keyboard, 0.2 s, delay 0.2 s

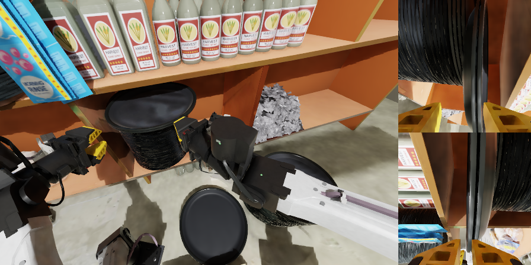R -76 248 288, -67 1 74, 0 100 0, 9. L -304 259 267, 22 23 95, 14 -97 20, 34. Camera 865, -5 69 72, 100 8 0

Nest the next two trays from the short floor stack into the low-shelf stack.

R> x1 L> a2 r1 q1 x1
